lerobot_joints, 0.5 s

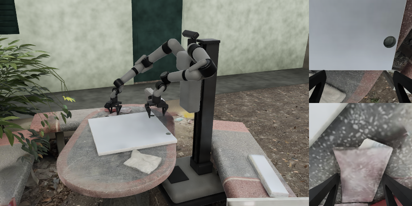R joints -45 39 -57 -68 15 51 -43, 475 -311 15, 1 1 -100, 73 -68 1, 60. L joints -54 72 -75 -142 -7 58 -58, 301 176 163, -1 -1 -100, -100 1 1, 90. Camera 854 1707 839, -31 -89 -34, -94 33 0
{"right_j1.pos": -45.2, "right_j2.pos": 39.0, "right_j3.pos": -57.3, "right_j4.pos": -67.7, "right_j5.pos": 14.9, "right_j6.pos": 51.1, "right_j7.pos": -42.6, "right_grip.pos": 66, "left_j1.pos": -53.9, "left_j2.pos": 72.1, "left_j3.pos": -74.6, "left_j4.pos": -141.6, "left_j5.pos": -7.2, "left_j6.pos": 58.0, "left_j7.pos": -58.3, "left_grip.pos": 99}

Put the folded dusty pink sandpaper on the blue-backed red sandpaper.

{"right_j1.pos": -45.7, "right_j2.pos": 39.8, "right_j3.pos": -57.6, "right_j4.pos": -68.7, "right_j5.pos": 15.4, "right_j6.pos": 51.7, "right_j7.pos": -42.7, "right_grip.pos": 63, "left_j1.pos": -53.8, "left_j2.pos": 71.7, "left_j3.pos": -74.9, "left_j4.pos": -141.7, "left_j5.pos": -7.3, "left_j6.pos": 58.5, "left_j7.pos": -58.1, "left_grip.pos": 99}
